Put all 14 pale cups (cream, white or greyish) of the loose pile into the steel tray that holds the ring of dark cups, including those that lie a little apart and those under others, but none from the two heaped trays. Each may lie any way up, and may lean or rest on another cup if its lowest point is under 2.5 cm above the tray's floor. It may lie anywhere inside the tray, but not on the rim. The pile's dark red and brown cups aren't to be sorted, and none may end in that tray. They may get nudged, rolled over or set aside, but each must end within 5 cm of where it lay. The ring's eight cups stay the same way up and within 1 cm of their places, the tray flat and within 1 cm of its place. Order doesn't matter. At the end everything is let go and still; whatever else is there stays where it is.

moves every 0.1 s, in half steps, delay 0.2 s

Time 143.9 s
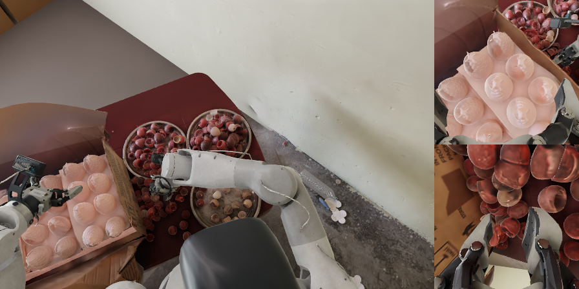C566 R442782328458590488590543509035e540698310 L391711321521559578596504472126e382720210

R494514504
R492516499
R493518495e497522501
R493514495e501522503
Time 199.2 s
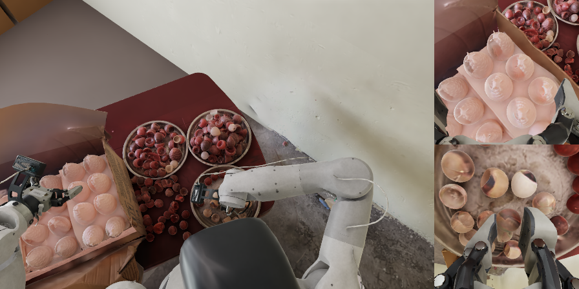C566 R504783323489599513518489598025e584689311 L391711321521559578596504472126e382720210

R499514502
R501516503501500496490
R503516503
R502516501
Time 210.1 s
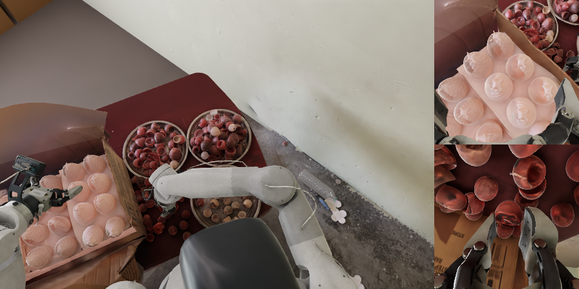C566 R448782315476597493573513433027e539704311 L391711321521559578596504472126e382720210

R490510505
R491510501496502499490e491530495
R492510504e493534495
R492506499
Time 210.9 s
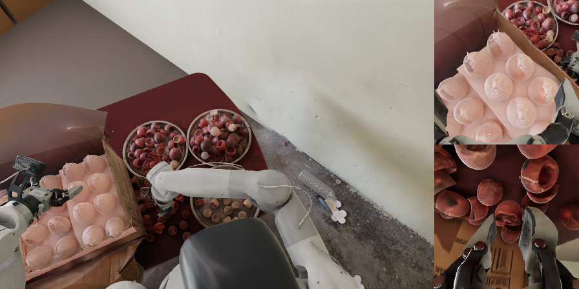C566 R445785316476597489571510431027e537712310 L391711321521559578596504472126e382720210

hold
R500502500500502500524
R500500500500502500524
R500500500500500500521
R501500498499500502505
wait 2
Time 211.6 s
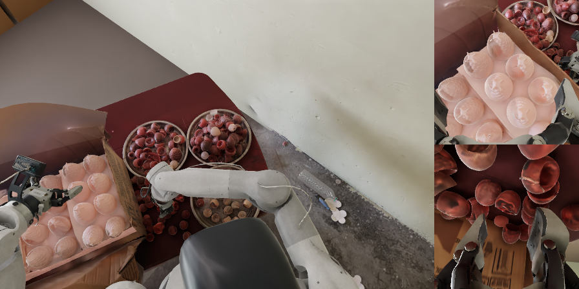C566 R445785316476597490571510430049e537712310 L391711321521559578596504472126e382720210

hold
R503480480499508502500
R508460460499516504500
R508468450499520504500
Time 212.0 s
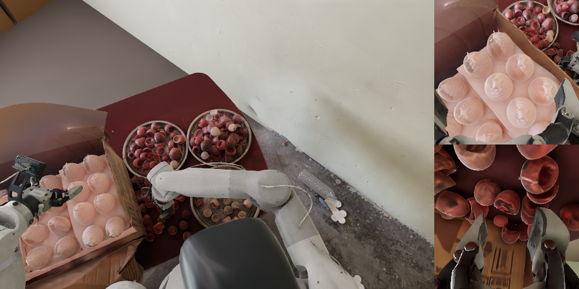C566 R446785316475596490570510429050e538712310 L391711321521559578596504472126e382720210

R505488453499522504500e523540506
R505498457497520503500e518556502
R499498463493512506500
R498502476497510503500
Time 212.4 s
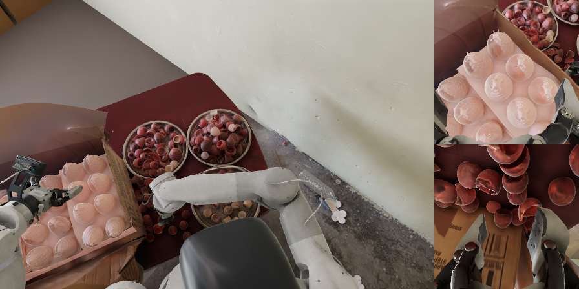C566 R447780308472596494558512419050e542713312 L391711321521559578596504472126e382720210

R498506482497512501500
R499508480499510502500e503530497
R502508484499508502500e504532495
R500506483497508503500
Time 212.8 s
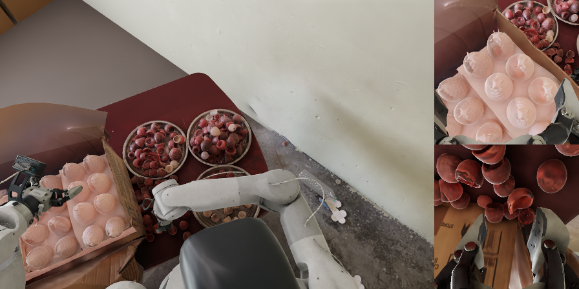C566 R446781303469595494550511414050e544718312 L391711321521559578596504472126e382720210

R500504489499508502500
R500504489499508502500
R500504487500506500500
R501504492
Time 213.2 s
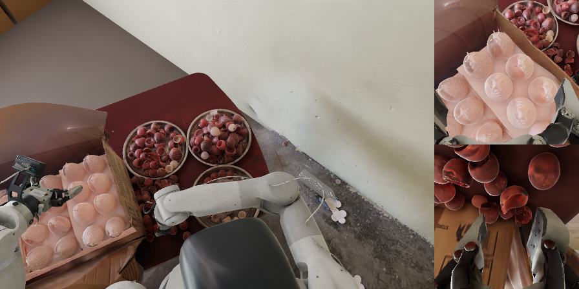C566 R446781300467594495544511411050e544722311 L391711321521559578596504472126e382720210

R501504496
R503504499
hold
hold
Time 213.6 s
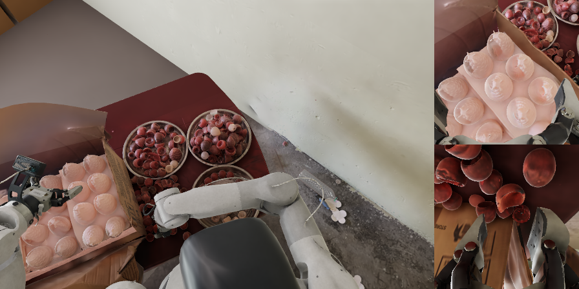C566 R446782299467594496543511410050e543722311 L391711321521559578596504472126e382720210

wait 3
R496514499507502494500
R492526497511504487500
R491524495511502487500
R494520500507500494500
R495518502
R496518501
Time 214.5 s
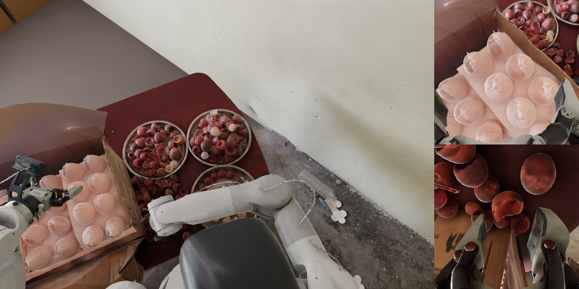C566 R445786298474596503542514410050e539722309 L391711321521559578596504472126e382720210

R496514501
R496512501
R496512501
R496512499
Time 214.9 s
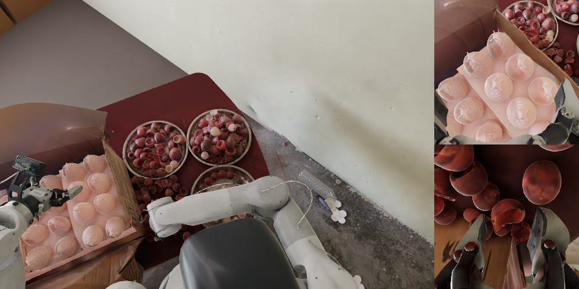C566 R444789299474597503542514411050e538723308 L391711321521559578596504472126e382720210

R496510499
R498506499
hold
hold
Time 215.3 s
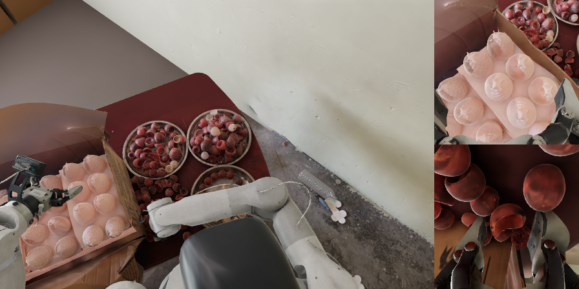C566 R444791299474597503542514411050e537724308 L391711321521559578596504472126e382720210

hold
R498500499500500500460
R497500501500500500460
R498500499500500500463
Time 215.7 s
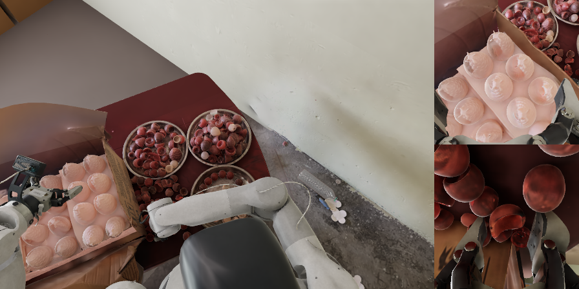C566 R444791298474597503542514411044e537724308 L391711321521559578596504472126e382720210

R500500500500500500465
R500500500500500500465
R500500500500500500465
R504476499
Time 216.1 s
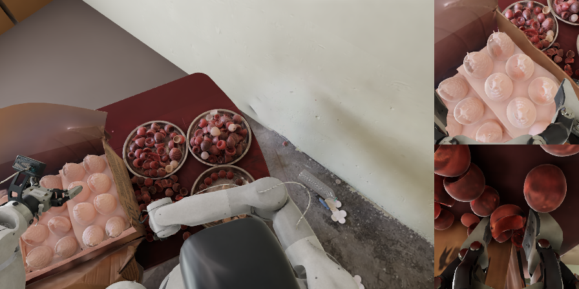C566 R444791299474597503542514411036e537724308 L391711321521559578596504472126e382720210

R511454498
R506460500
R501484503
hold
hold
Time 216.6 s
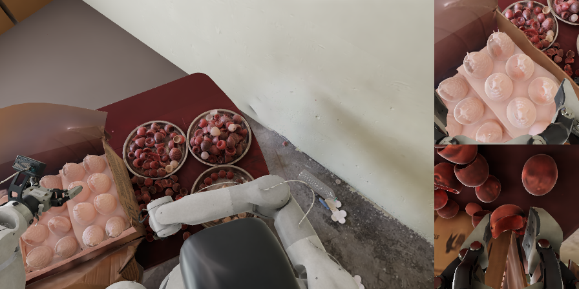C566 R445786298474596503543514411036e538722309 L391711321521559578596504472126e382720210

R498474506493496502490
R496450511489490502490
R483458541489488502490
R475480557489488502490
R482496543493496502490
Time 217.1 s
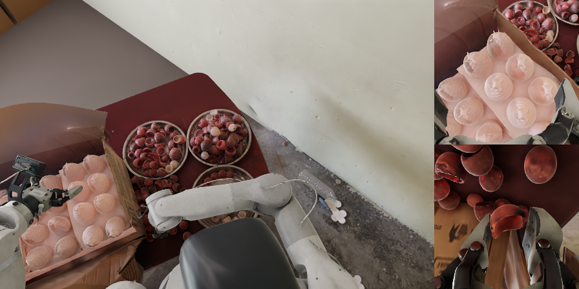C566 R444781299474596496548510413036e538720309 L391711321521559578596504472126e382720210

R483500534495496502490e484512490
R480504531493492502490e477514487
R481508535491494501490
R488504521
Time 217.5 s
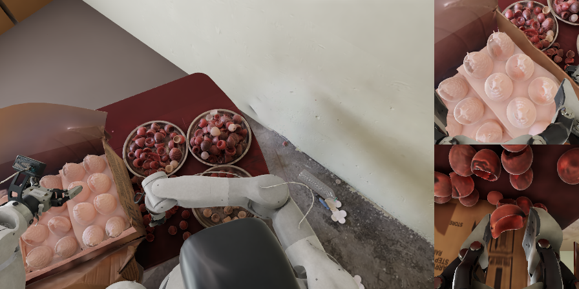C566 R441780308473596489554506416036e536720308 L391711321521559578596504472126e382720210

R493510506495500502490
R494516498495496502490
R496520501
R497518501498498499490
